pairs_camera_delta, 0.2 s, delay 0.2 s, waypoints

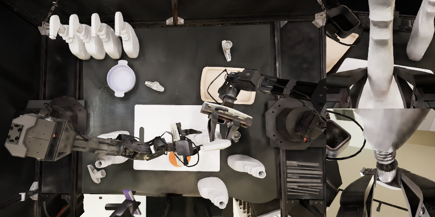R 161 100 581, -34 89 -31, 94 32 -10, 29. L 140 114 752, 92 -13 37, 17 98 -9, 38. Camera 856, -7 -7 -100

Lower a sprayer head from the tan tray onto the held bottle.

R: position x=+0 y=-4 z=+12 rotation rx=+0.4 ry=+0.2 rz=+0.0 grip=-29 | L: position x=+0 y=+0 z=+1 rotation rx=-0.2 ry=+0.2 rz=+0.2 grip=-38
